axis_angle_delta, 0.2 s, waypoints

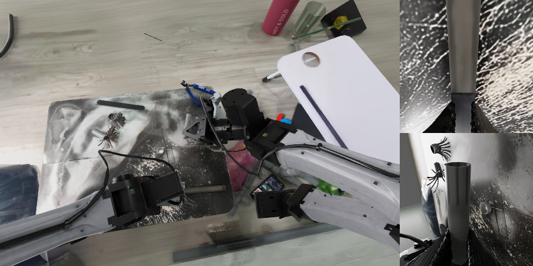R 227 2 112, 14 83 -54, -11 -53 -84, 14. L 60 120 16, 0 2 -100, -100 0 0, 15. Camera 85 -6 609, 27 -5 -96, -7 -100 4

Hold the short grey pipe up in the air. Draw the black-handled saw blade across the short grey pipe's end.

right position: 0.0 -0.1 0.0; rotation: -0.49 -0.87 0.07 0.4; gripper: 0.0
left gripper: 0.0
